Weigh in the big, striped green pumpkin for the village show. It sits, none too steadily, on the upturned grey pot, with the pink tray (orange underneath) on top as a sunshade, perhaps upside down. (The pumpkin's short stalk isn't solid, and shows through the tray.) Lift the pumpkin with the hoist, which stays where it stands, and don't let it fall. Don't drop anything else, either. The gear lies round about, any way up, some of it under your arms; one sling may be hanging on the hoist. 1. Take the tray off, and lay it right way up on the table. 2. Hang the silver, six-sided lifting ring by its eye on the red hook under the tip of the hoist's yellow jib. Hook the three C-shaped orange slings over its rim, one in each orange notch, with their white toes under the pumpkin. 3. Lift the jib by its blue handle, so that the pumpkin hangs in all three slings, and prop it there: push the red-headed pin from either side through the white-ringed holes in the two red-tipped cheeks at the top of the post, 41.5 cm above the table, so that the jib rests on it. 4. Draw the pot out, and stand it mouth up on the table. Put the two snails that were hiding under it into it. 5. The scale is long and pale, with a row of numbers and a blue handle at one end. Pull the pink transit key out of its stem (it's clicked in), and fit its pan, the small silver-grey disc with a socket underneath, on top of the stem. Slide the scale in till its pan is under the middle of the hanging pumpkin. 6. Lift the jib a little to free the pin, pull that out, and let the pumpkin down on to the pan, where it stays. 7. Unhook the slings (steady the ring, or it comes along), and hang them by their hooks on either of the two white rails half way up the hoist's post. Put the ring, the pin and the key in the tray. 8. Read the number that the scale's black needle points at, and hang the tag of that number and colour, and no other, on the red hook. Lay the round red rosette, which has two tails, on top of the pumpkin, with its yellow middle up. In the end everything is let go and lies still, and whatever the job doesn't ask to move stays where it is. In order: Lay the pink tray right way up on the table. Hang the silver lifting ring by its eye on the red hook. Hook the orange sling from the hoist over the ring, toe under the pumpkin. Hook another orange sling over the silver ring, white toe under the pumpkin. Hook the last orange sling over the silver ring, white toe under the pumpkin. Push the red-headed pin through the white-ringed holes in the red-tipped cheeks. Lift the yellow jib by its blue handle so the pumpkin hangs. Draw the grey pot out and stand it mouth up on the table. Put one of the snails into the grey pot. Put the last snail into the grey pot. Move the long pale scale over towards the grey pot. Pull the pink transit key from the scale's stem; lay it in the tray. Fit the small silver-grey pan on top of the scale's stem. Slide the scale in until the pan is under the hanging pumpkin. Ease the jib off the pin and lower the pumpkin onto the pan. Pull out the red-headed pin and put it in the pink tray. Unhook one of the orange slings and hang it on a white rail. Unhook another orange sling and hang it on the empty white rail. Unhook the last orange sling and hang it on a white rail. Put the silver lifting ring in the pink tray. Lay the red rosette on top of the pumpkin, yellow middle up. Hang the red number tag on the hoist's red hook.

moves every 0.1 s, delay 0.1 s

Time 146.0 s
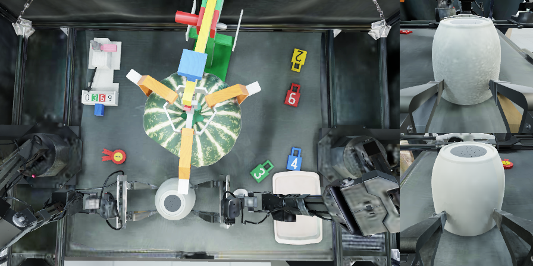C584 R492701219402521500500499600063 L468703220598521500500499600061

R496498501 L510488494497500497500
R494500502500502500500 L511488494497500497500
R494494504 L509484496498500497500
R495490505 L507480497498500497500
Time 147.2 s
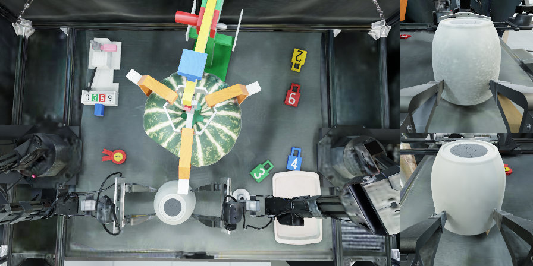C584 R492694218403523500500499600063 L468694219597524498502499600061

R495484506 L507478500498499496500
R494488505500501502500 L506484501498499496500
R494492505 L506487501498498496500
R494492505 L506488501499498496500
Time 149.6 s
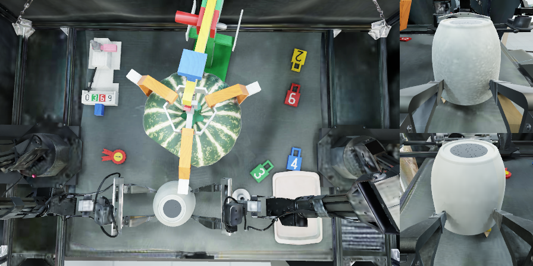C584 R492691217403523500500499600063 L468691218597524498502499600062

R497479507493501502500 L510471499490498495500
R497478507491502502500 L512470499488498495500
R499480507489502502500 L513471499486498495500
R500480506488502503500 L515469498485498495500
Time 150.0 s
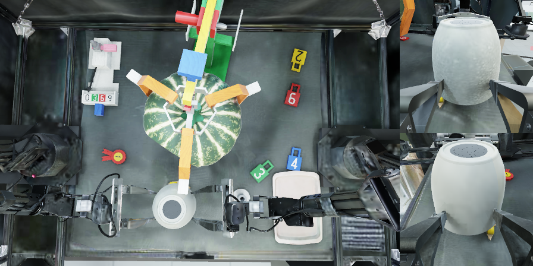C584 R493686217403523497499508600063 L469686218597523496502508600062

R501480505488502503500 L516470499485498494500
R502480503487501504500 L516470499485497494500
R502480503486502504500 L516470498484497493500
R503481502486502504500 L517469499483497493500
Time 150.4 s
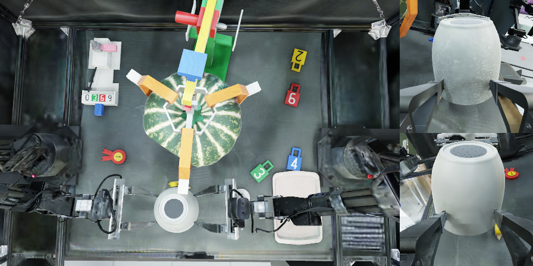C584 R495680216402521494499523597063 L471682216597521493502523597062

R503482503486503505500 L518469500483497492500
R504483503486503505500 L518469500483496492500
R504483503485503505500 L519471499482495492500
R505484502485503505500 L519472500482495492500
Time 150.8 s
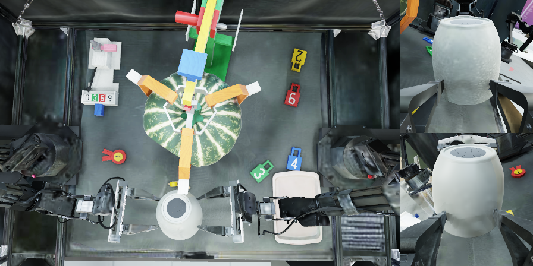C584 R497675214402516492499541591063 L473677214598517490502540592062

R505486503484504505500 L520472501481495492500
R506487502484505505500 L520473502480494492500
R507489502483505505500 L520475502480493491500
R508490502482505505500 L520475501479493491500
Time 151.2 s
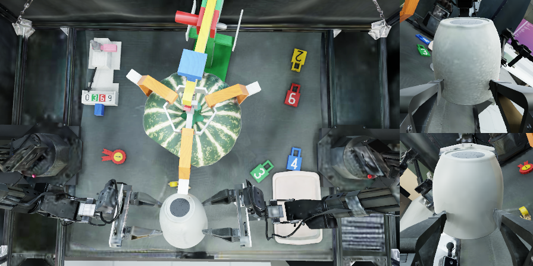C584 R500670212401509493499559581063 L477672211599511489502558581062

R508492502481506504500 L521477501479492492500
R508493502481506504500 L521478501478492492500
R508496502481507504500 L521480501477491493500
R508498503480508504500 L521482501476491493500
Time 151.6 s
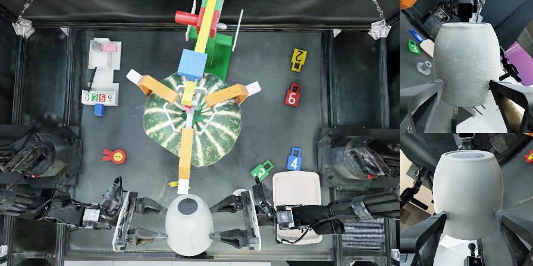C584 R504667210400504495499575567063 L480669209600504492502574567062

R507499502479509503500 L521485502476490494500
R507501502479509503500 L521487503476489495500
R507502501479510503500 L521489504475489495500
R507504501479510502500 L521490502475489496500
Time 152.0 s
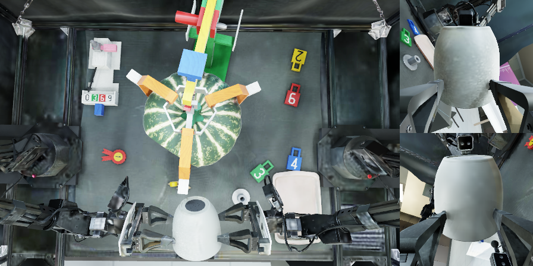C584 R509665208400498503500592540063 L486666206600498500501591541062

R507503500479510502500 L521491501475489496500
R507503500479510501500 L520491501475489497500
R507503499479510500500 L520492502476489498500
R507503498479510500500 L520492502476489499500
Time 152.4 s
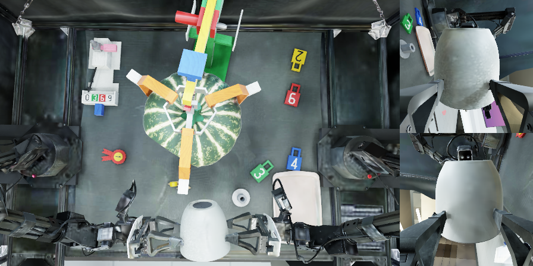C584 R514665206401499514500599512063 L490666204599498510500599513062

R508501497479510500500 L521493502475489499500
R508500497479509500500 L521492502475489500500
R507500497478509499500 L520493502475489501500
R507498497478509499500 L520492500475490501500
